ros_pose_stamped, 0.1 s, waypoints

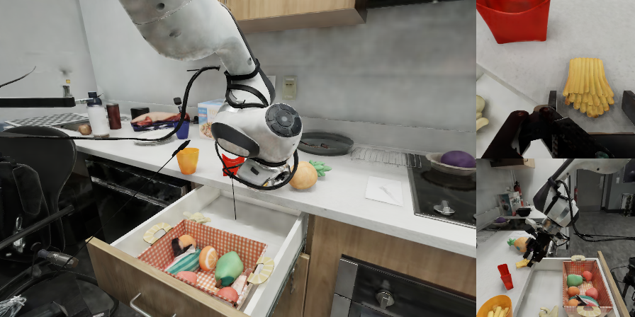R 687 106 212, 45 54 -71, 77 -63 0, 71. Camera 173 -346 551, 64 68 -36, 73 -69 -1
pose: {position: {x: 0.6866, y: 0.1057, z: 0.2122}, orientation: {x: -0.835, y: -0.396, z: -0.344, w: 0.163}}
gripper: {position: 0.0707}

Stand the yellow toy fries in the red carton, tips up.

pose: {position: {x: 0.6866, y: 0.1056, z: 0.2137}, orientation: {x: -0.837, y: -0.397, z: -0.339, w: 0.161}}
gripper: {position: 0.0704}
